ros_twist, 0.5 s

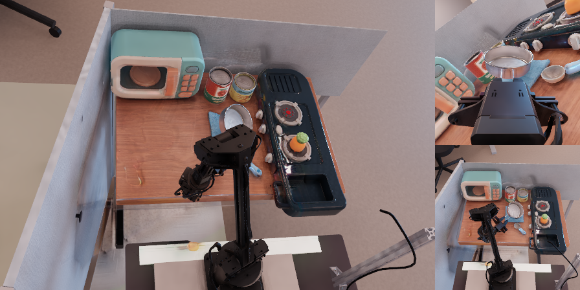R 294 -10 60, 82 -55 -16, -53 -63 -57, 18. Camera -197 246 890, 50 -25 -83, -14 -97 21

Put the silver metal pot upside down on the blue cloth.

twist: {linear: {x: 0.006, y: -0.001, z: 0.037}, angular: {x: 1.39, y: -0.97, z: -0.23}}
gripper: {position: 0.000}
